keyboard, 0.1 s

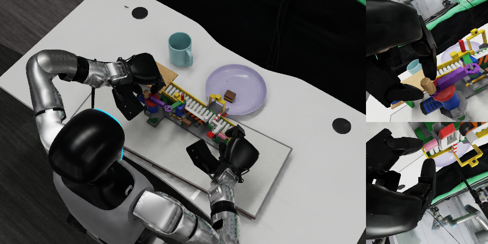R 121 1242 669, -25 66 71, 49 -54 68, 19, tips -9 71 130, -7 99 128, -48 45 62. L -100 1193 798, -5 98 20, -99 -2 -14, 22, tips 6 -74 130, 7 -99 129, -40 -46 63. Camera 1383, 0 86 50, 100 0 0

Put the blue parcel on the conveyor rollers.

R> z5 L> r4 w3 z6
